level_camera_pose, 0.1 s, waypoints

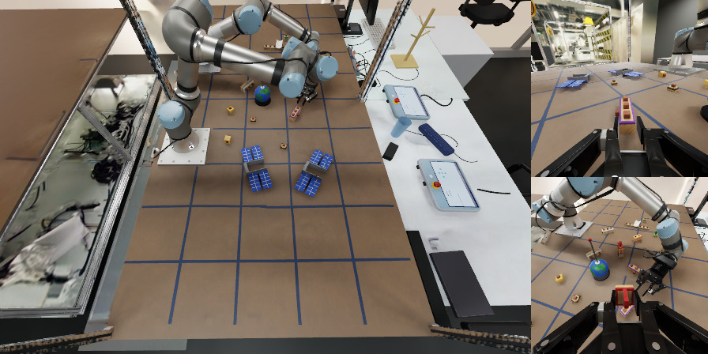R 148 712 927, -21 69 69, 96 1 28, 31. L 200 945 1041, -48 26 -84, -87 1 50, 31. Camera 991, -1 87 49, 100 1 0
R537678482479569569596501528031 L550736510452526416413501550031

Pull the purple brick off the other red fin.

R537678482479569570596502527000 L549735511452528417414501550031
